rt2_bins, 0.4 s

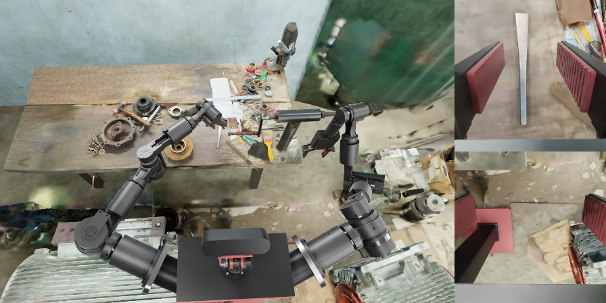R 450 -431 153, 3 1 -100, -2 -100 -1, 86. L 685 29 81, 29 -19 -94, -14 -98 16, 47. Camera -136 30 1343, 47 -3 -88, -4 -100 1

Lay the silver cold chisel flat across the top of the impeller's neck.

0 128 128 128 128 128 128 0 118 131 86 128 128 128 111
